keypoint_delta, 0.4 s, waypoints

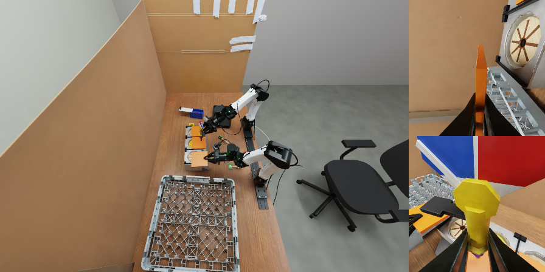R -14 812 653, -78 28 -56, -58 1 81, 23. L 10 874 485, -99 15 0, 15 99 5, 8. Camera 1060, 0 79 61, 100 0 0

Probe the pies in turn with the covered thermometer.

R533493550473504540503503504 L495508547499494494501510493
